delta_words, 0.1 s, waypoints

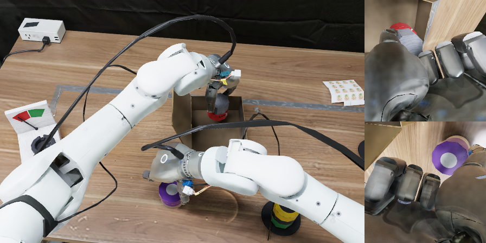R -24 791 405, 16 97 20, 79 0 -61, 82, tips -53 -121 233, -51 -218 233, -13 -144 130, 6 -146 130, 25 -150 123. L 89 748 632, -21 97 15, 56 -1 83, 48, tips -40 135 237, -40 193 237, -12 143 138, 9 144 134, 28 149 125. Camera 849, 0 80 60, 100 0 0

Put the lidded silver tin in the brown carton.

R right 0 tipaway 0 open 2t500500500i500501500 L down 5 tipaway 0 close 48i500500500r500500500l500500500
